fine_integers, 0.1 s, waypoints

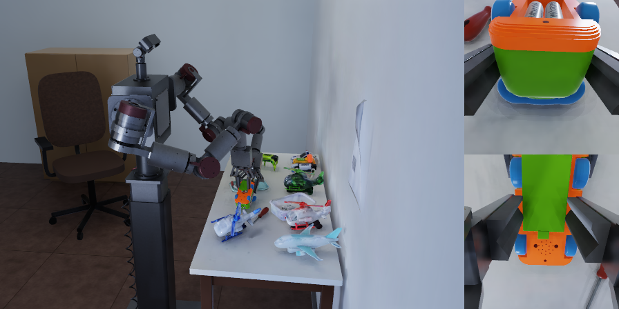R 382 -40 103, 4 29 -96, 99 -15 0, 35. L 394 5 57, -10 -82 -56, -99 12 0, 60. Camera 515 -1774 879, -10 93 -34, 99 11 0
38221,-3963,10294,-22209,-19023,-3321,3466,39422,527,5666,15154,-17162,7996,6042

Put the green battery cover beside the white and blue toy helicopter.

37829,-5238,11032,-22248,-18958,-3457,2366,39430,807,5277,15213,-17187,7876,3972
